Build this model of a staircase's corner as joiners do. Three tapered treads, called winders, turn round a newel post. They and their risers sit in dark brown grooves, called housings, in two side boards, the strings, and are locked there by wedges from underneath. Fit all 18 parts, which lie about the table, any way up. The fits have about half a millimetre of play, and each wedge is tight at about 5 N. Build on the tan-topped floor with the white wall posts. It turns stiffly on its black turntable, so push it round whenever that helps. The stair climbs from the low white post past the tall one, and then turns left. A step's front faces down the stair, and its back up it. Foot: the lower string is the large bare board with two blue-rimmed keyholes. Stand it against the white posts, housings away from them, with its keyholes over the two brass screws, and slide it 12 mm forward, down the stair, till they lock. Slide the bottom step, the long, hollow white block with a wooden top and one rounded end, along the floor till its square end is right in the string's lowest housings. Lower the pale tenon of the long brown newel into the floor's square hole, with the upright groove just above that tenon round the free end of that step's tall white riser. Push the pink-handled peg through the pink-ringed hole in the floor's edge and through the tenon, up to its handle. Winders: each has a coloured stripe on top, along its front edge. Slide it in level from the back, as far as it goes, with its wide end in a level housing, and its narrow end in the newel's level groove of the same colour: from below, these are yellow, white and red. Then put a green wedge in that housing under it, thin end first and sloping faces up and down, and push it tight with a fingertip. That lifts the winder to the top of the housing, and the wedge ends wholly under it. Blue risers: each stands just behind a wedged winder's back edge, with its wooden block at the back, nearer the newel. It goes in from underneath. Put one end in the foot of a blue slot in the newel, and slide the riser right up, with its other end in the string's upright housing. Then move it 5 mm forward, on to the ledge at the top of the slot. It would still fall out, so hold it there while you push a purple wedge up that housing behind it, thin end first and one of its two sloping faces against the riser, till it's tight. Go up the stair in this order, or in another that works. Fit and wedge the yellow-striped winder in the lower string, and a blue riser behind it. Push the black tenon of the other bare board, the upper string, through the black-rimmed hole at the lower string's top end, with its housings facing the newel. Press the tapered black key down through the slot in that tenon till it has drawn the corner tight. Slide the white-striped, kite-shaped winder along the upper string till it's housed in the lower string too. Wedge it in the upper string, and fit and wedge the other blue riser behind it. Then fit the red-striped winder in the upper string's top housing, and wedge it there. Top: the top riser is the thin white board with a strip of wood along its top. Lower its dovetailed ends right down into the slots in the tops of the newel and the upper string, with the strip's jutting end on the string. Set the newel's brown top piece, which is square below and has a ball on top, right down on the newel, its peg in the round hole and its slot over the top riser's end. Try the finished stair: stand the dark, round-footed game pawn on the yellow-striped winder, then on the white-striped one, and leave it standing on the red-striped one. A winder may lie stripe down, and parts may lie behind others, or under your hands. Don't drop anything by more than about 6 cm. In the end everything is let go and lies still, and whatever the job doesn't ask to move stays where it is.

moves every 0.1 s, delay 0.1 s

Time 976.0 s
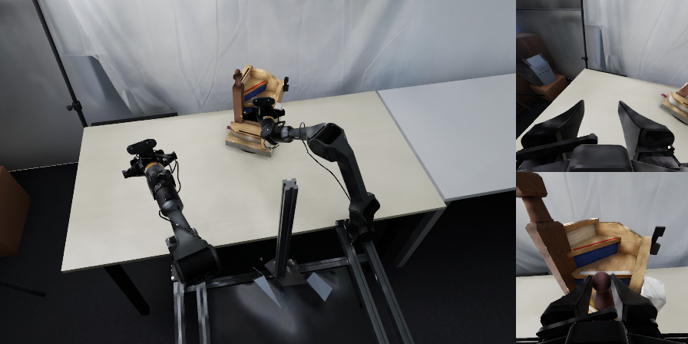C552 R502741524483523596599501517030 L408720436456543579588501548053

R499462497
R500464503499498499490
R501470509499497499490
R504482520499496499490
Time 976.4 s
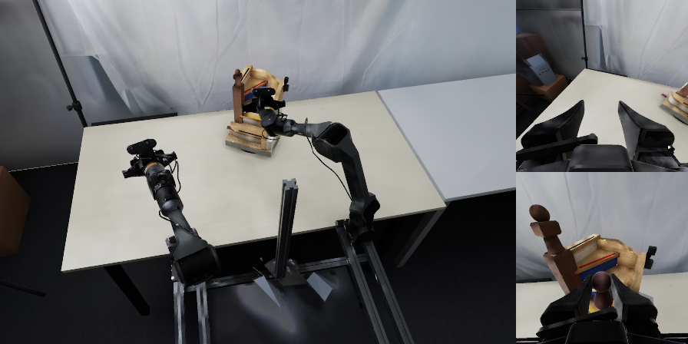C552 R501728525482523596598502518030 L408720436456543579588501548053

R507491527500495499490
R506497525500496499490
R505504522500496498490
R503507518500495497490
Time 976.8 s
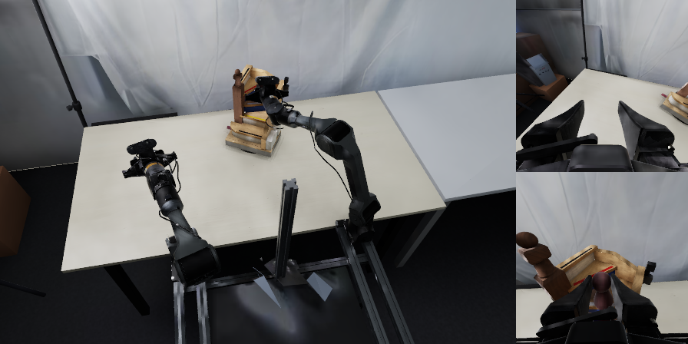C552 R504725532480522595598503520030 L408720436456543579588501548053

R503507516500495497490
R503506514500496498490
R502505512500497498490
R501505509
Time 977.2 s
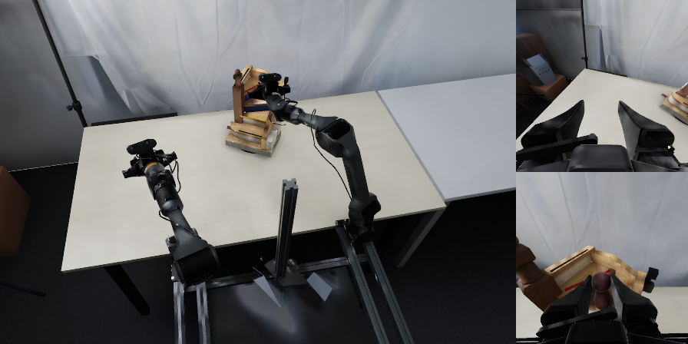C552 R505725537477522595597501524030 L408720436456543579588501548053

R501507507
R501509507
R501511507
R501510506
